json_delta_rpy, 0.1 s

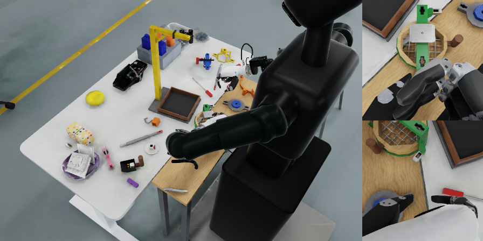R 362 -156 83, 8 51 -85, 100 -6 5, 26, tips -15 121 192, -16 173 200, -26 128 150, -48 134 143, -69 139 137. L 263 62 87, 37 -34 -86, -67 -75 1, 32, tips 57 129 192, 60 184 201, 60 135 146, 80 139 136, 101 145 128. Camera -145 775 1143, 40 -48 -78, -77 -64 0

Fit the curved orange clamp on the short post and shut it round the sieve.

{"right": {"position": {"x": -3.4, "y": -3.6, "z": -2.4}, "rotation": {"roll": -0.4, "pitch": 0.8, "yaw": -0.7}, "grip": 0.33}, "left": {"grip": 0.38}}
